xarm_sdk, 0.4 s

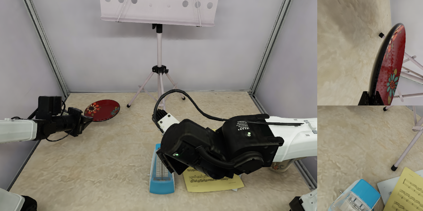R 139 -22 266, 71 40 -58, 62 -75 24, 68. L 378 304 130, 72 -41 -56, 50 -26 83, 4. Camera -181 6 666, 77 1 -64, 0 -100 -1
right.set_servo_cartesian([139.3, -21.9, 265.7, 157.7, -51.2, 57.1])
right.set_gripper_position(607)
left.set_servo_cartesian([377.7, 303.8, 130.4, 123.9, 1.2, 61.0])
left.set_gripper_position(37)

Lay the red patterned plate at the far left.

right.set_servo_cartesian([138.5, -15.8, 239.3, 174.3, -49.7, 24.3])
right.set_gripper_position(698)
left.set_servo_cartesian([404.7, 363.5, 104.0, 123.3, 0.4, 67.4])
left.set_gripper_position(0)
